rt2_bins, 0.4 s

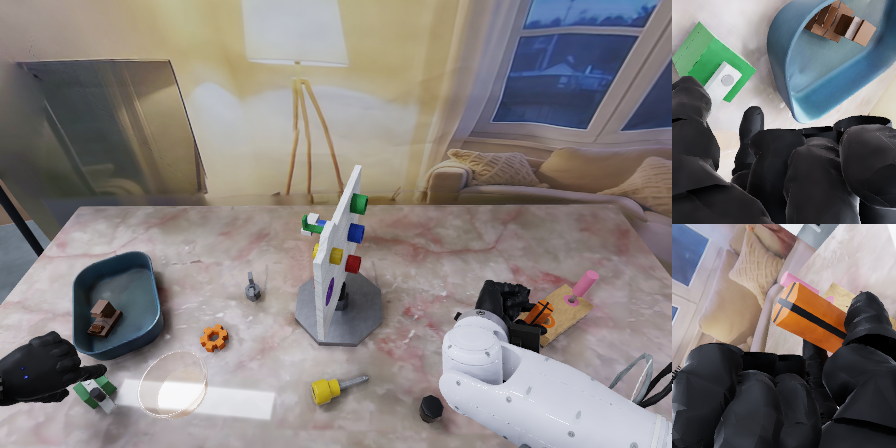R 441 -371 133, -9 -88 -46, -99 12 -2, 20, tips -11 -133 178, -12 -169 181, -18 -134 104, -4 -136 98, 14 -135 95. L 340 432 85, -6 -8 -100, 82 -58 0, 30, tips 8 133 195, 9 174 183, 1 131 108, 14 131 99, 30 132 94. Camera 91 -13 720, 71 0 -71, 1 -100 0

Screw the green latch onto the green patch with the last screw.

0 127 128 119 124 129 128 254 128 128 128 128 128 128 128 128 128 128 128 128 128 128 128 128 128 128 128 128 128 166 128 128 128 128 128 128 128 128 128 128 128 128 128 128 128
